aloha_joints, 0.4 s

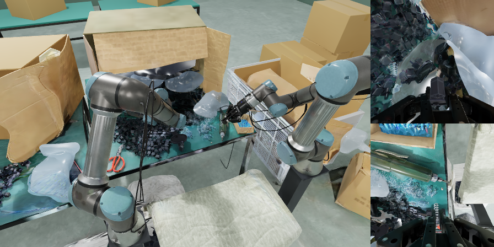R joints 90 -97 147 -153 -46 -75, 344 -157 139, 17 69 -70, -98 18 -6, 10. L joints 46 -55 105 -178 -48 38, 716 213 131, 79 17 -58, 52 31 80, 32. Camera -512 412 1005, 70 -27 -66, -36 -93 0
[0.795, -0.959, 1.835, -3.100, -0.834, 0.660, 0.36, 1.574, -1.700, 2.562, -2.675, -0.806, -1.315, 0.11]

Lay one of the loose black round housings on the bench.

[0.789, -0.983, 1.848, -3.088, -0.830, -0.233, 0.00, 1.574, -1.700, 2.562, -2.675, -0.806, -1.315, 0.00]
